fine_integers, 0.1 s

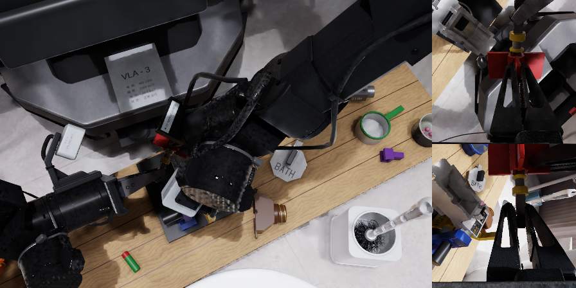R 244 -22 351, -15 95 -26, 42 30 86, 8. L 221 22 374, -29 -40 -87, -53 -69 49, 3. Camera 427 4 912, -33 12 -94, 34 94 0
24407,-2187,35083,-3655,-22016,-16253,779,22132,2234,37375,24979,-8512,-1995,284

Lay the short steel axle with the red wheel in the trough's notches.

24403,-2185,35092,-3653,-22014,-16256,0,22628,1684,37303,24945,-8563,-1999,0
